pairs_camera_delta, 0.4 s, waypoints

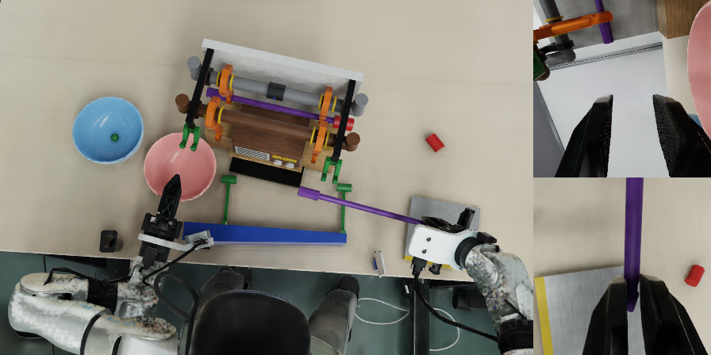R 272 80 860, -33 -32 89, 25 -94 -25, 9. L -151 9 844, 27 -94 19, -19 15 97, 29. Camera 940, 0 -26 -97

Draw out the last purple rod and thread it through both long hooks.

R: position x=-55 y=-12 z=+0 rotation rx=-2.5 ry=-2.3 rz=+1.7 grip=-9 | L: position x=+0 y=+0 z=+0 rotation rx=+0.0 ry=+0.0 rz=-0.1 grip=-1
